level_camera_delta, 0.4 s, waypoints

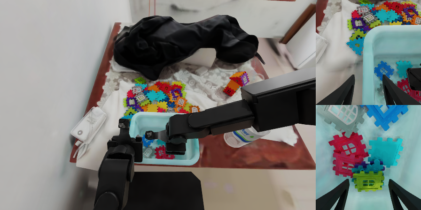R 68 566 146, 1 100 -1, 4 1 100, 64. L -89 489 146, 3 71 70, 100 0 -4, 45. Base. Camera 609, 1 87 50, 100 -1 0

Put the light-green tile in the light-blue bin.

R492454501501498502501 L498494495500500500501 B500500500
